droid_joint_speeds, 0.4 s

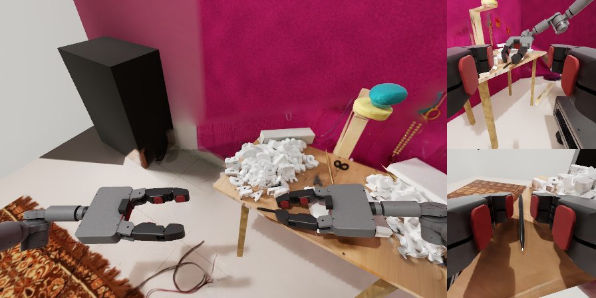R joints 133 -62 41 23 -46 78 -120, 589 -215 30, 24 91 -34, 97 -26 0, 42. L joints -118 -64 148 -29 29 -90 -44, 512 123 128, 1 -100 -1, -100 -1 -4, 106. Torso joints 434. Base. Camera 133 -2 718, 76 -1 -65, -1 -100 0

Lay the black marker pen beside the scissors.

[0.01, 0.01, 0.00, -0.02, 0.00, 0.01, 0.00, 0.58, 0.00, 0.00, 0.00, 0.00, 0.00, 0.00, 0.00, 0.00, 0.000, 0.000, 0.000, 0.000]
